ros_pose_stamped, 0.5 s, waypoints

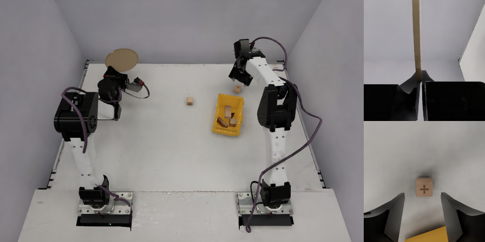R 560 -274 76, 47 -30 -83, -53 -85 0, 56. L 562 340 158, 100 -1 -2, -2 0 -100, 5. Camera -115 15 870, 49 0 -87, 0 -100 0
right_pose: {position: {x: 0.5600, y: -0.2737, z: 0.0762}, orientation: {x: 0.920, y: -0.265, z: 0.278, w: 0.081}}
right_gripper: {position: 0.0556}
left_pose: {position: {x: 0.5623, y: 0.3401, z: 0.1579}, orientation: {x: -0.503, y: 0.509, z: -0.497, w: 0.491}}
left_gripper: {position: 0.0045}

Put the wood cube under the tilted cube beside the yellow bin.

right_pose: {position: {x: 0.5650, y: -0.2754, z: 0.0718}, orientation: {x: 0.918, y: -0.265, z: 0.284, w: 0.082}}
right_gripper: {position: 0.0558}
left_pose: {position: {x: 0.5623, y: 0.3389, z: 0.1598}, orientation: {x: -0.502, y: 0.509, z: -0.498, w: 0.490}}
left_gripper: {position: 0.0000}
